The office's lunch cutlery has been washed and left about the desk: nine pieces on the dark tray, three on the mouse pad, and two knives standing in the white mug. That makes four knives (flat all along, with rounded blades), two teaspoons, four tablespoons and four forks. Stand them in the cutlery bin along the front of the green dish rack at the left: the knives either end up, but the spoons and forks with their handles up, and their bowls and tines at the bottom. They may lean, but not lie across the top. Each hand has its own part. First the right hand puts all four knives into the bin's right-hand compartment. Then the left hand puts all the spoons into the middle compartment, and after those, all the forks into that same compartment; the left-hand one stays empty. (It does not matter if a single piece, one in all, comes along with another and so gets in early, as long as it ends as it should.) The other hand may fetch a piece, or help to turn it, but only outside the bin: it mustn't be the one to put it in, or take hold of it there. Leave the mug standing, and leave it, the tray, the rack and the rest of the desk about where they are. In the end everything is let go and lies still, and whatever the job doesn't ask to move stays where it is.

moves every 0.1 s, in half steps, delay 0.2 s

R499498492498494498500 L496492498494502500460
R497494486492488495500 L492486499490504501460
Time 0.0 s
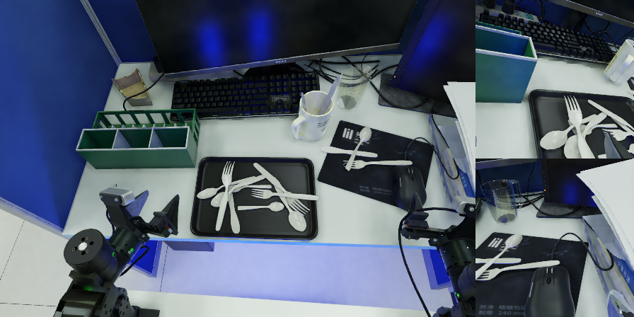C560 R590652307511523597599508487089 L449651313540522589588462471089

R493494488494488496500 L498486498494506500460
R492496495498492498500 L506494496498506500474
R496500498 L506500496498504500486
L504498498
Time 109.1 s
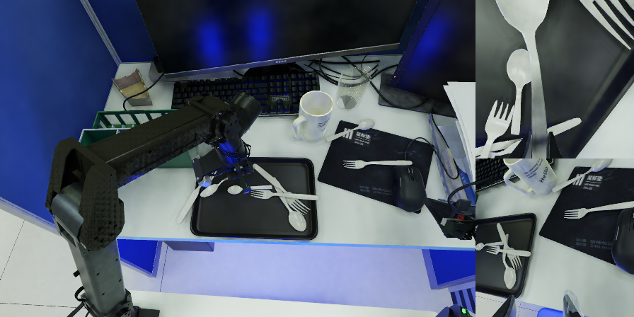C560 R576635298459559570587547511030 L491669334515599507471498596011

L509450507519502459490
L509452509519502459490
L509452511519500459490
L511450511517500461490
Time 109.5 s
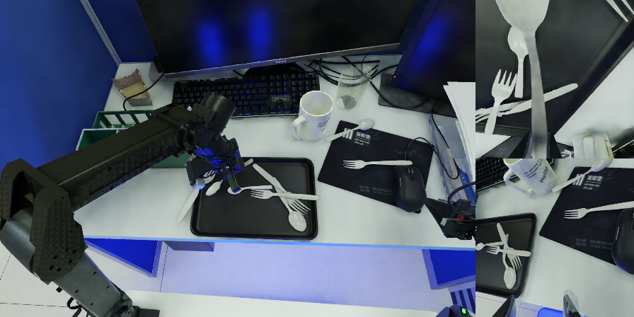C560 R576635298459559570587547511030 L491663334539591515470496595011

L513446511518500463490
L521434513512500475490
L527424514507500487490
L521442511504500494490
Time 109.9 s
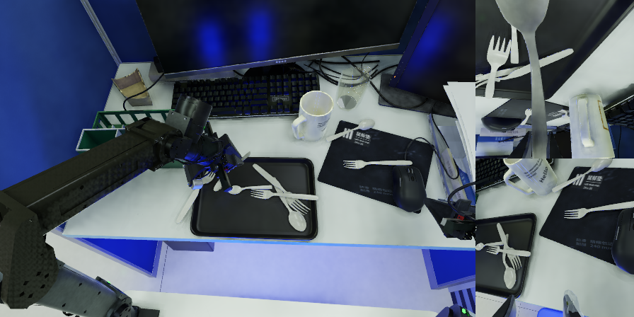C560 R576635298459559570587547511030 L492656335557579523469495595011

L510472501
L502492498
L504490500
L504490502
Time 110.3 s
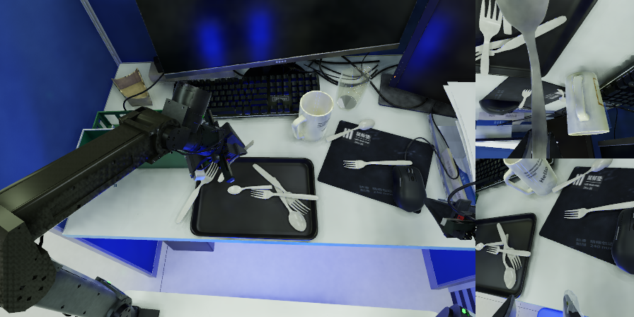C560 R576635298459559570587547511030 L494649336559577525469494595011

L504490502
L502492502
L502494500
L500496500
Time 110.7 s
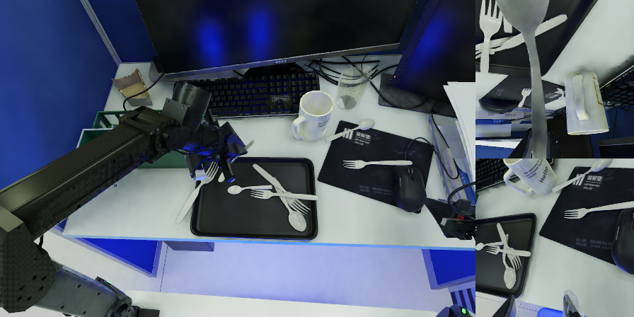C560 R576635298459559570587547511030 L494649336560576525469494595011

hold
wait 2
L490492499502494500490
L480484499506488500490
L460474499512478497490
